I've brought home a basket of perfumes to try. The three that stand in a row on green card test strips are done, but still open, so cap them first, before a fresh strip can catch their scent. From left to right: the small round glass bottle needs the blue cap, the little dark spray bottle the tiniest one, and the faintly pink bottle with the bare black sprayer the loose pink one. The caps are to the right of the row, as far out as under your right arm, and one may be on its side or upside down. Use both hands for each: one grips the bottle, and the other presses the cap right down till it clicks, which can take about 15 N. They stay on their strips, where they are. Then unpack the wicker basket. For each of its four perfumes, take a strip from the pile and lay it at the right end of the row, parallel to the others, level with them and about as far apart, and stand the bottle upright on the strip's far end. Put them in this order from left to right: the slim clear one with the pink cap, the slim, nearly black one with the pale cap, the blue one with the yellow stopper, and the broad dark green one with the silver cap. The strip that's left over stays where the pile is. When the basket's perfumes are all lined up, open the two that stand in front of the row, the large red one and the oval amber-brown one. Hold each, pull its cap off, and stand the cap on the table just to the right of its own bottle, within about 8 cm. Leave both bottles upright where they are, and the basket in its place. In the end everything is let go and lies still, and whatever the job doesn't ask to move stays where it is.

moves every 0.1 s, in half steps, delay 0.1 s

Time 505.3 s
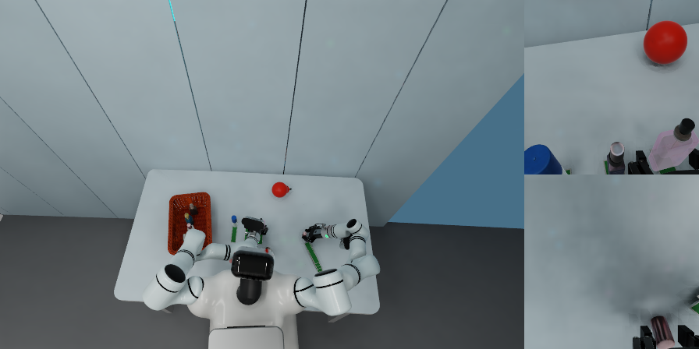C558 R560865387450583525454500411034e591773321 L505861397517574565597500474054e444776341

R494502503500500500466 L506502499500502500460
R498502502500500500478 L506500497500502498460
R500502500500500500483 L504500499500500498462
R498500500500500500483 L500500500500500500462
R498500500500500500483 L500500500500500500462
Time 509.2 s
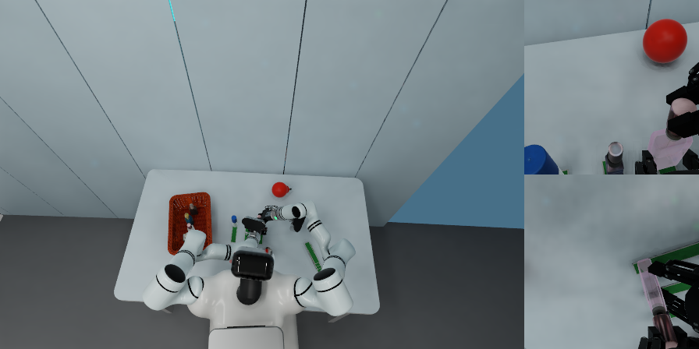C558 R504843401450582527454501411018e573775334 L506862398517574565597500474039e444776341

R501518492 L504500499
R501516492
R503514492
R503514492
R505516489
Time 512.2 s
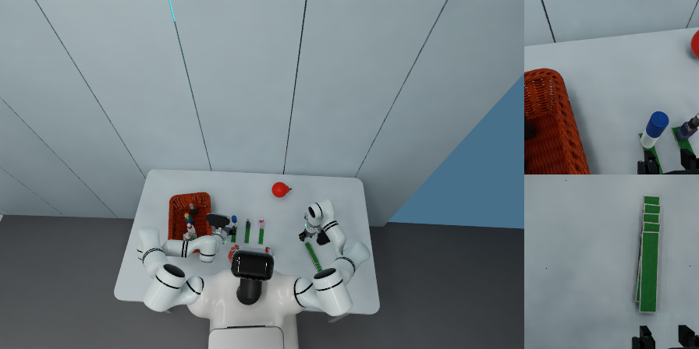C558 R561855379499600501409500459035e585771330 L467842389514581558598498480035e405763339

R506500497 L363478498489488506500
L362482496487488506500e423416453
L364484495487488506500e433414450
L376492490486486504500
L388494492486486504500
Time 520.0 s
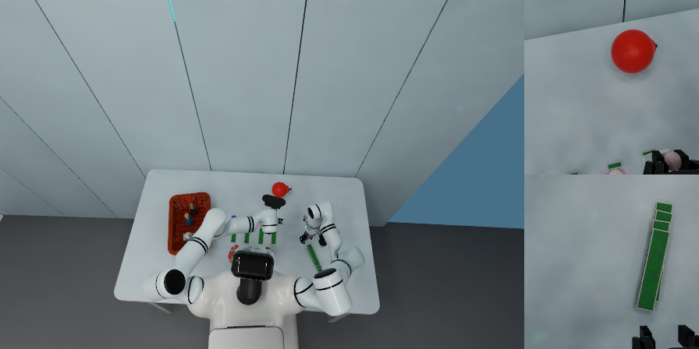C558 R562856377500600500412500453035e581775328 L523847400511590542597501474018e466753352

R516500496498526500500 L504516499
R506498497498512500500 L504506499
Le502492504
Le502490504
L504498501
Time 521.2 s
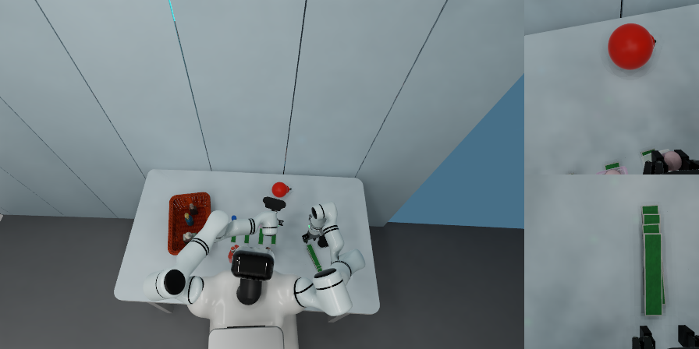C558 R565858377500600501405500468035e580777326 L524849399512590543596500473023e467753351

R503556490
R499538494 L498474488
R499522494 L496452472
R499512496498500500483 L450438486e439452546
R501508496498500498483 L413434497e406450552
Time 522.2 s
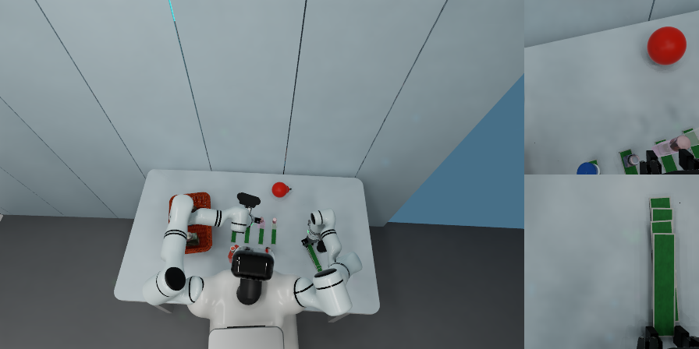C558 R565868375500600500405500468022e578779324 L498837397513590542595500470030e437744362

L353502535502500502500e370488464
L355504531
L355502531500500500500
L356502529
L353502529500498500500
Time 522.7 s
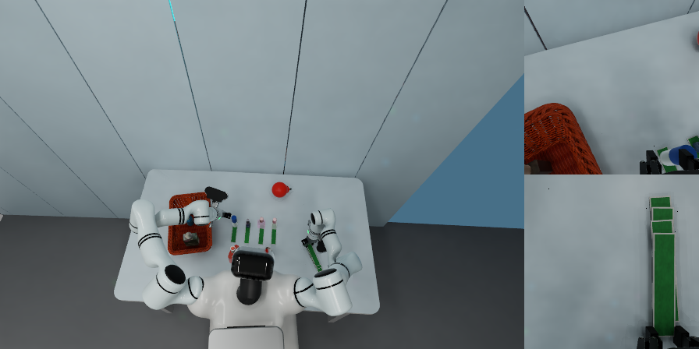C558 R565869375500600500405500468022e578779324 L465838404515590541594500466030e407739354

L354502527500500502500
L354500529
L372498527502498500500e458482459
L386498525e465498460
L423502512
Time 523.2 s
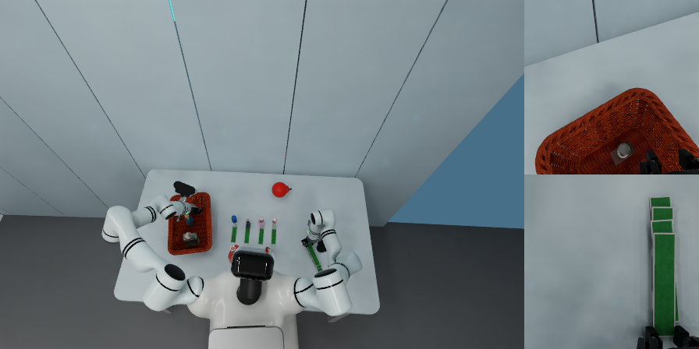C558 R565869375500600500405500468022e578779324 L428838411516590541592501462030e392729343

L448502507
L481498507
L488500504
L496498502
L496498502
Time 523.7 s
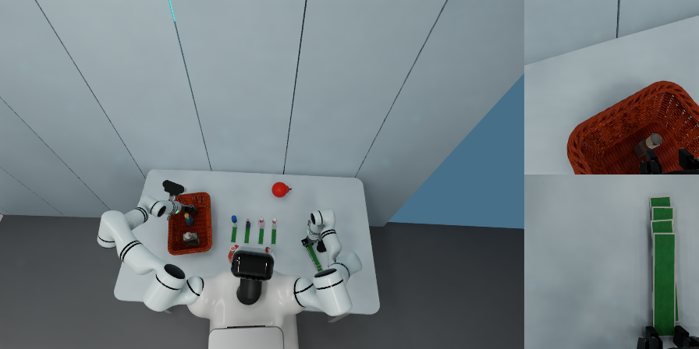C558 R565869375500600500405500468022e578779324 L420839412516590541593500464030e389730339

hold
hold
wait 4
R498474498500494500500 L504518514500502500506
R496450499500490500500 L509534525500502500506
R486456502502456500500 L521548523
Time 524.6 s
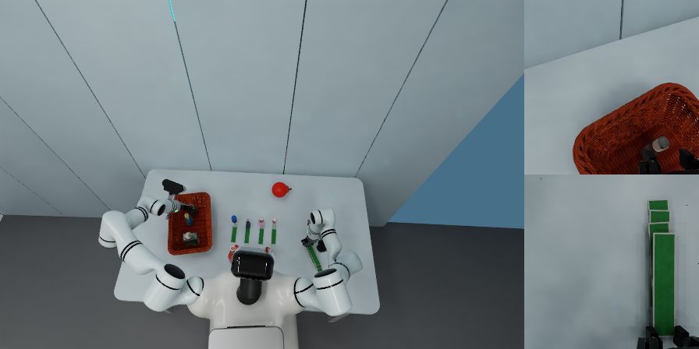C558 R564865375500600500406500465022e579778325 L418841414515590542593501464034e390732340

R478476501500422500500 L525550523
R470484502500412500500 L520538516
R470484504502412500500 L517524508
R468486504502412500500 L511510505500502498464
R469486506502412500500e496492517 L508504501500502498464
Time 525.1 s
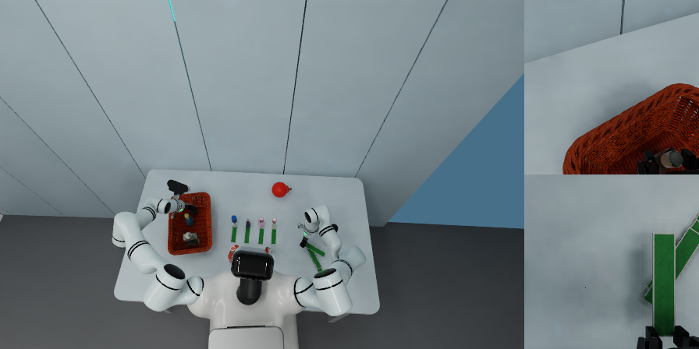C558 R558860374501600499452500412023e581775328 L421849419516590541593501463030e395741343

R469490506502412502500e492492517 L506502499500500500477
R466494500500412500500 L504502498498500500486
R464498501500412500500 L502502498498502500486
R465500507502412502500 L502502498500500500486
R466506504500412502500 L504502498
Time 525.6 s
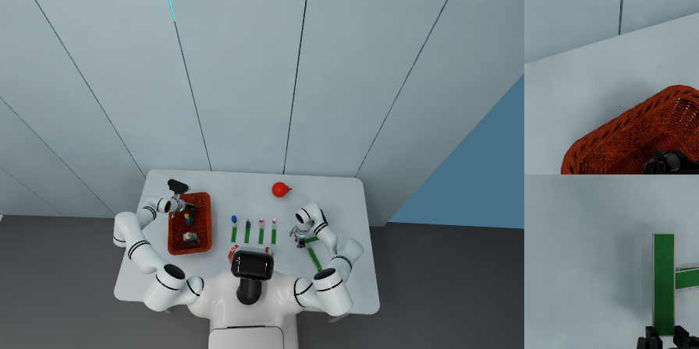C558 R550859374500600500533500406022e580772333 L421849419516590541593500463015e395742344

R468508504500414500500
R466510504502414500500
R466512504502412502500e482498514
R464516503500412502500e477500513
R462518501500414500500
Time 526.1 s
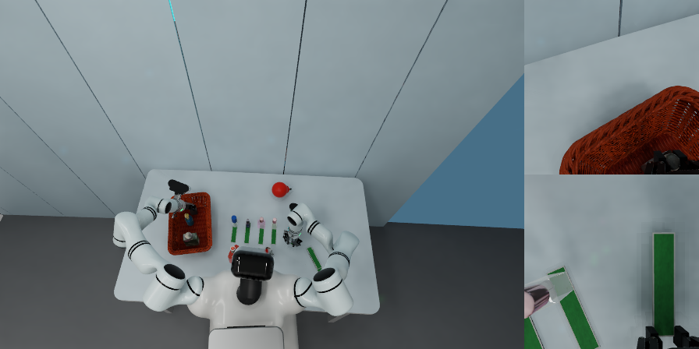C558 R542862374500600500592500461022e578770337 L422849419516590542593500463015e395742343

R472526500500448500500
R486536502500482502500
R498530500
R498518498
R498508498
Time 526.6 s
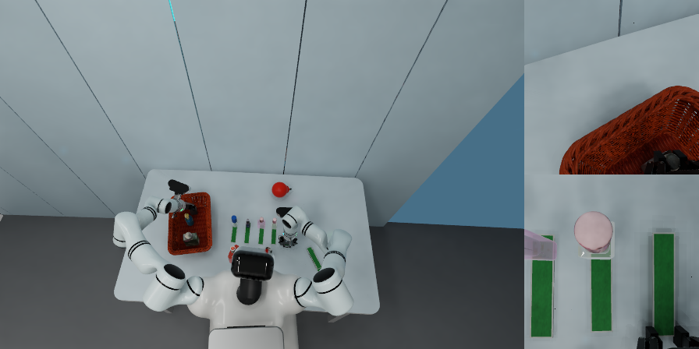C558 R538869374500600500600500493022e573770339 L422849419516590542593500463015e395742343

R500504498
hold
hold
R500500498500500500514 L500476498
R500500500500500500513 L500450498
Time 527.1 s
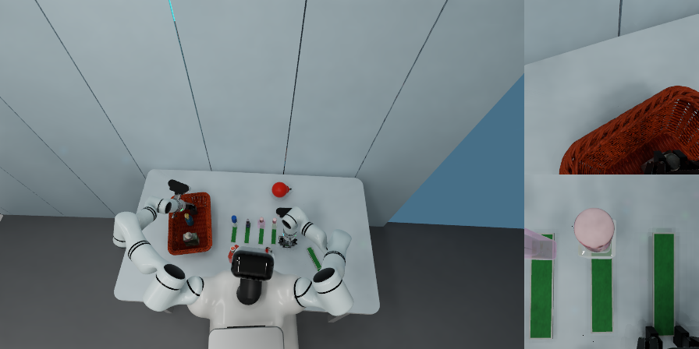C558 R538869374500600500600500493024e573771339 L422849418516590541593500463015e395740343

R500500500500500500509 L503404510
L509374511
R496474499500502500500 L546388500504506503490
R498448498500504500500 L579412490504508503490e507444507
R514452502500540500500 L612442477502512502490e520470518
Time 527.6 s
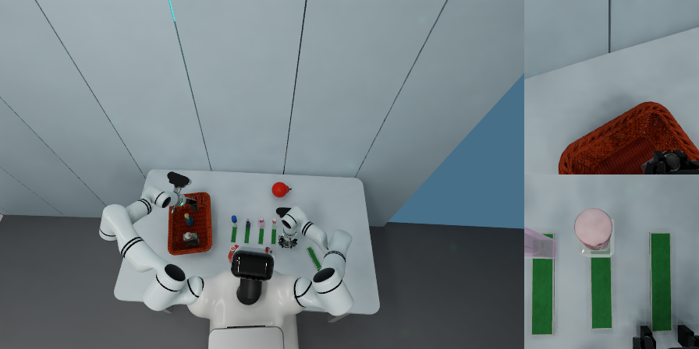C558 R538866373500600500600500492034e574770338 L429828415516591539593499463015e393725344

R531472504502576500500 L616456479504512501490
R540490497500588498500 L624468476502514504490
R537494493498588500500 L630470477502514502490
R536494495500588500500 L634474477504514499490
R533494494500588500500 L634476475504514499490e564520544
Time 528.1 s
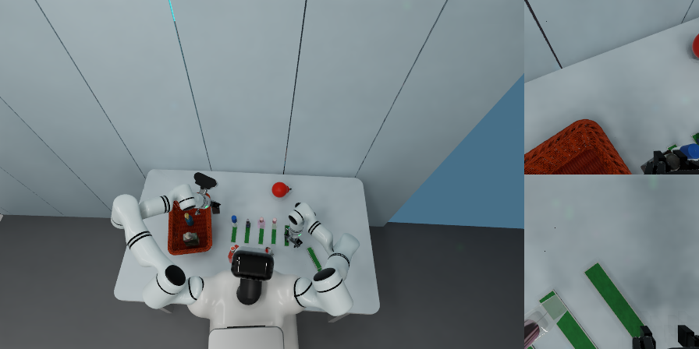C558 R545860374500600501571501429034e578771335 L458820407517591538590501456015e402721351

R533494494498588500500e498526468 L638478474502516500490e572524543
R533496494498588500500e494526469 L638482474502516498490
R531498490498588500500 L638484474502514498490
R529496490498586502500 L638482474502514498490
R531494494500588500500 L642484474501516496490
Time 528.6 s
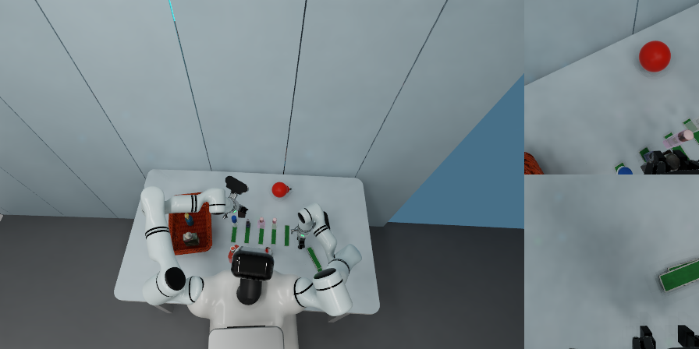C558 R552859374500600501504501400034e578776329 L486817401520591536586502448015e419725361

R531494494500588500500 L640490472501514496490
R528494494498586500500 L640500472502514498490
R529496494498588500500 L640508472502516498490
R528496494500578500500 L634530475499518496490e603548487
R525496493500568500500 L628550477499518496490e598560475
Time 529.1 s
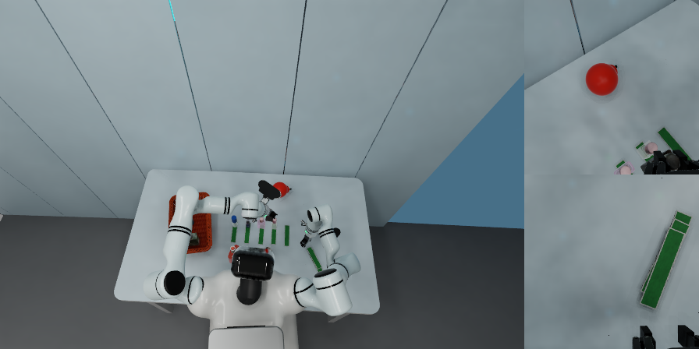C558 R561857374500600501429501429034e577779324 L518817396525590535579502439015e446728364

R516496496500548502500 L593586488498516498490
R508498497498528502500 L568608497498516498490
R504500498498514500500 L539616505498512498490
L530612500498510496490
L520580495
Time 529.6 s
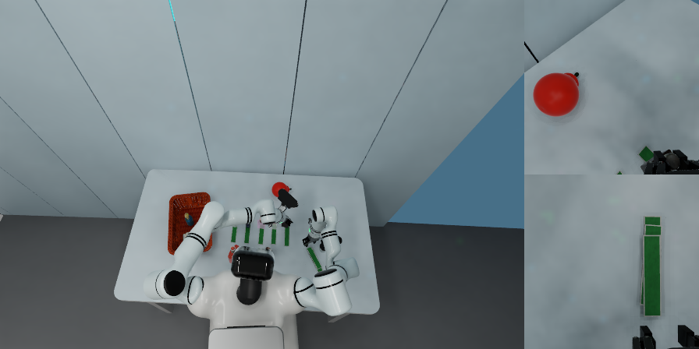C558 R565857373500600500408500461034e576781322 L538840397531590531569502427015e465746356

L513550490
L511524494
L506512499
Re512496498 L506504499
Re512496498 L506500499
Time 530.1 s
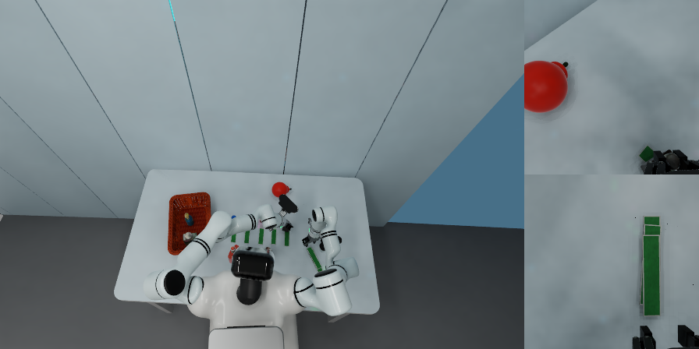C558 R564857373500600500408500461034e576781322 L540850396531590530568501426015e469753351

R502498504 L506500497
L506500497
L506500497
L506500497
L506500497
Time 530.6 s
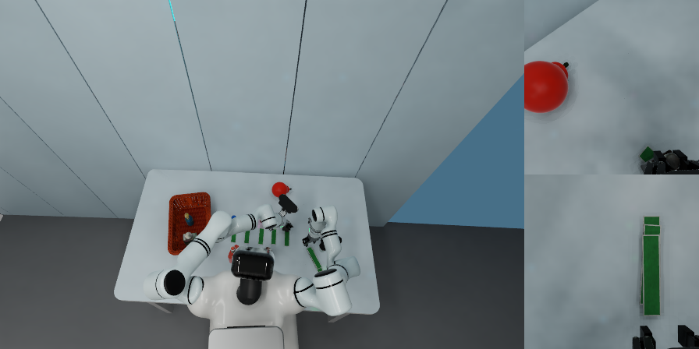C558 R565857373500600500408500461034e577780322 L540850396531590530568501427015e469753350

L506500497
R501524494502498500506 L506500497500500498514
R503546490502498500506 L506500497500500498514
R502558486 L504500498500500498511
R501554490 L504498501
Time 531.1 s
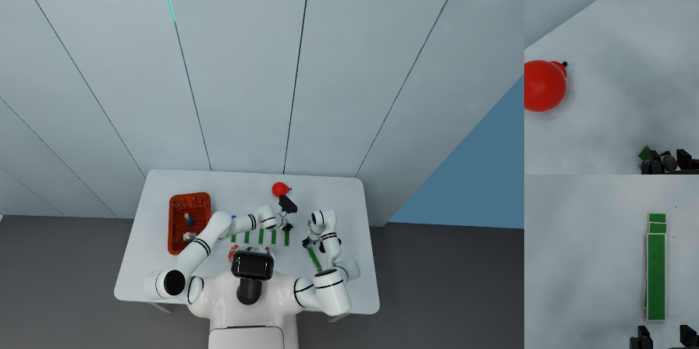C558 R565862372500600501408501460039e577781321 L540851396532590530568500427026e468753351

R499536494 L493474495
R499522494 L484450488
R500510498498500500478 L439440496504500499511
R500506498498500500478e511494505 L398440505506498499511
R498502500500498500485e514494502 L367456515508498499508e360458542
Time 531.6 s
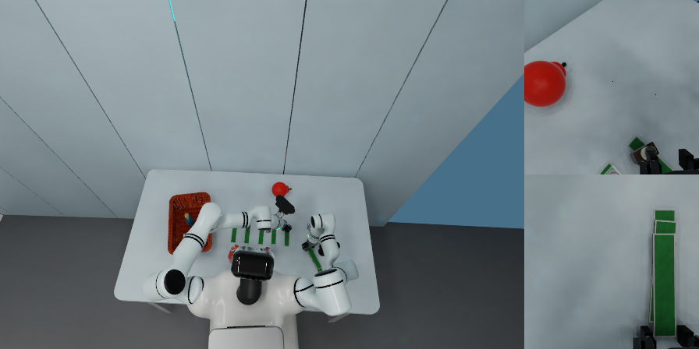C558 R565869371500600500408500461027e575782320 L534842391534589529568499426033e457747357

L362468522508498497500
L359476518507498495500
L361476518507496495500
R498500500500500500506 L359478514505496495500
L361478514505496495500e361478451
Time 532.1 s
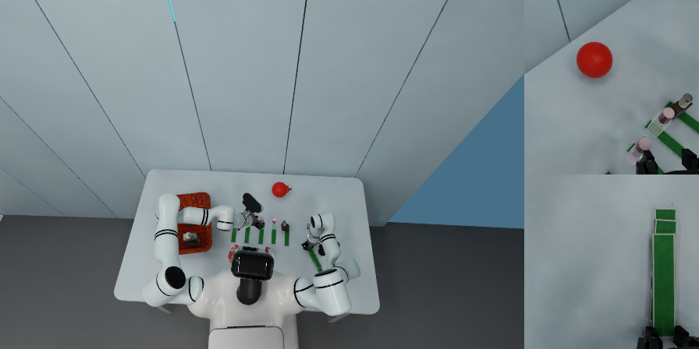C558 R565869371500600500408500460022e577781320 L502834392537586534567500426037e423740360

L359480514507496495500e367476437
L358482510505494495500
Re512494500 L358484508505496495500
Re514494502 L358488508507496495500
L358494506507496493500
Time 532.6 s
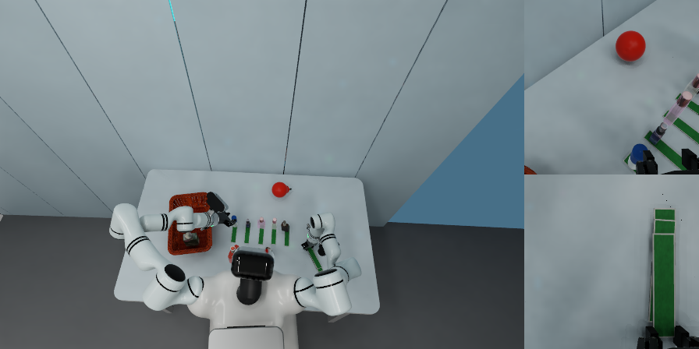C558 R565869371500600500408500460022e577781320 L470829394542582539568501426037e395731345

L358498506507496493500
L360504508507494491500
L366506509509496491500
L370516507511498491500
L375524504511500489500
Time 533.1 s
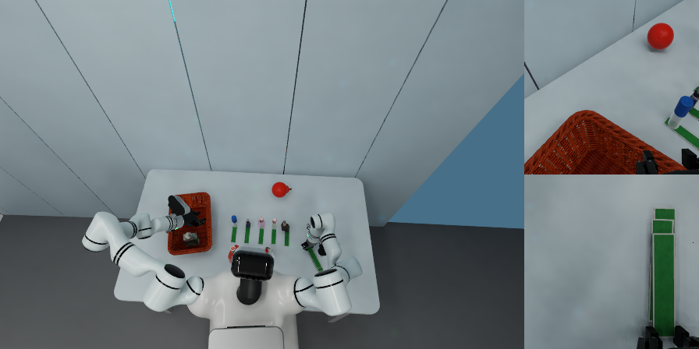C558 R565869371500600500408500460022e578780321 L435830397546576546569501428037e385722333

L393538496508500487500
L412544491509500489500e488592467
L448536489505500489500e494578471
L470526488501500494500
L493512493
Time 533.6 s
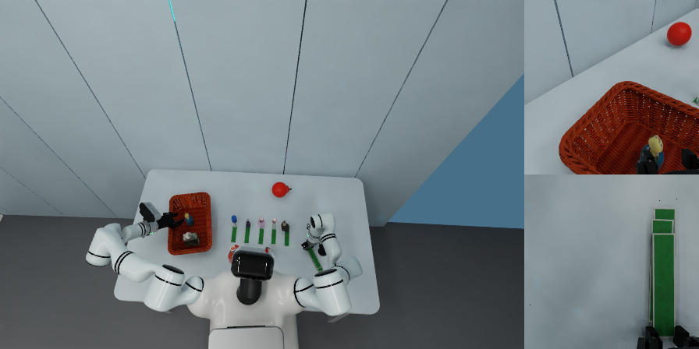C558 R565869371500600500408500460022e578780321 L411838398552568552570501429037e382737327

hold
hold
hold
hold
R500474498500496500500 L516506514
R500450498500492500500 L532514528
